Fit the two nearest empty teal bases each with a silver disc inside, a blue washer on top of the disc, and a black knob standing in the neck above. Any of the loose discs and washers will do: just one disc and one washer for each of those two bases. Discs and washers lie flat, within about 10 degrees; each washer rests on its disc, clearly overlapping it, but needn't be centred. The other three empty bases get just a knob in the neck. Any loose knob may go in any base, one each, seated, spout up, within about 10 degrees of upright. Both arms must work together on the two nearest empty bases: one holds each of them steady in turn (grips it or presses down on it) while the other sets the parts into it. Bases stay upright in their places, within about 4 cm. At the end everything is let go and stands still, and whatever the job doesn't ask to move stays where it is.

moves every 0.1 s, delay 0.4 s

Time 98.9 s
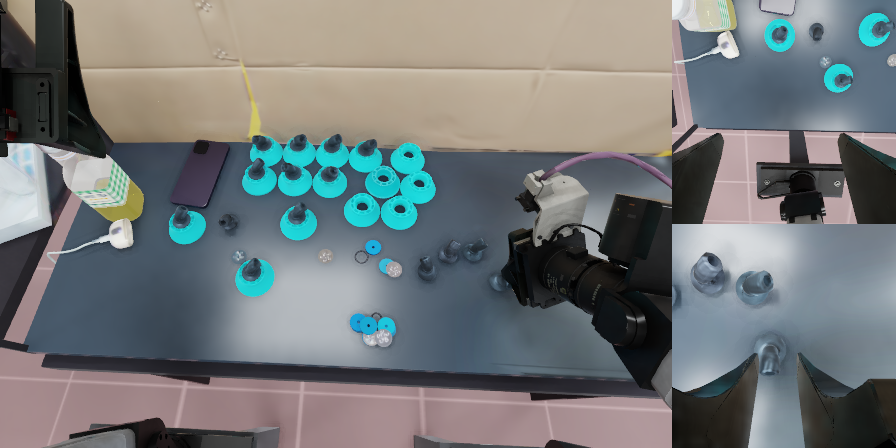C563 R558632297482574565595496532028 L432567303501588548600500498087

R496500500
R497500500
hold
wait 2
R501505499498500501500
R501509498496501501500
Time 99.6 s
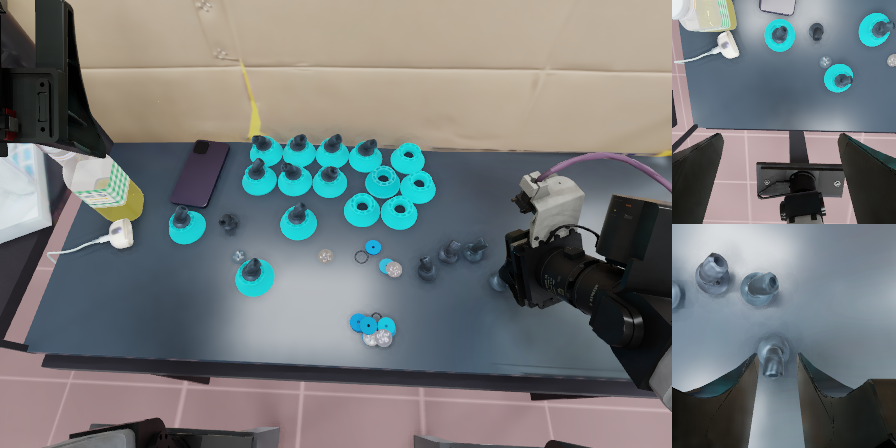C563 R557632297480574565594496534028 L432567303501588548600500498087

R502512497495501501500
R502511498496501501500
R502510498496501501500
R502508498497501501500
R502508498497501501500
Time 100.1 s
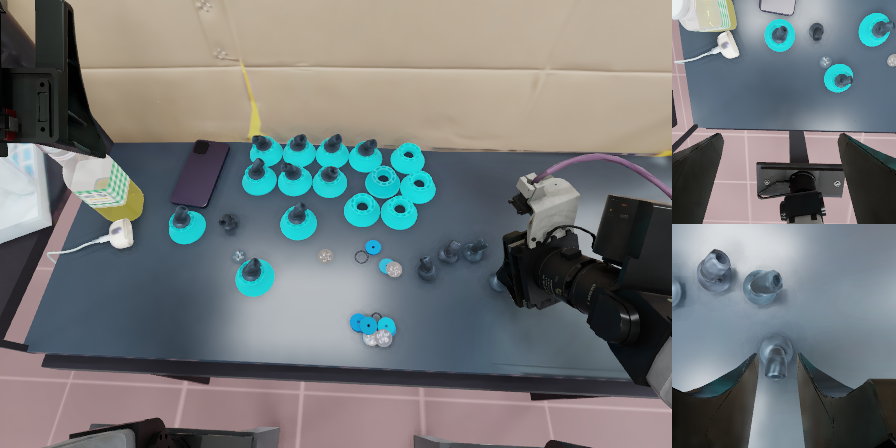C563 R557634296479576562594498535028 L432567303501588548600500498087

R502508498497501501500
R502507498497501500500
R502504499
R502501500
R503501500
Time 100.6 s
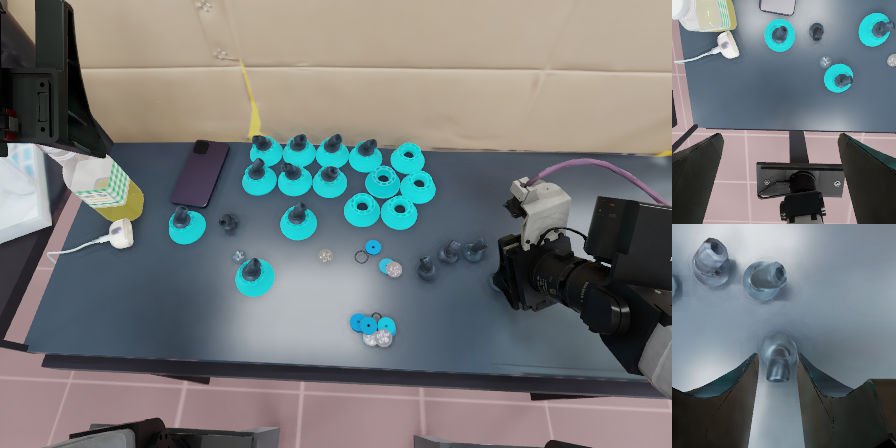C563 R557637296478578558594501535028 L432567303501588548600500498087

R504501500
R504501500
R503501500
R502500500
R502500500
R502500500
R502500500
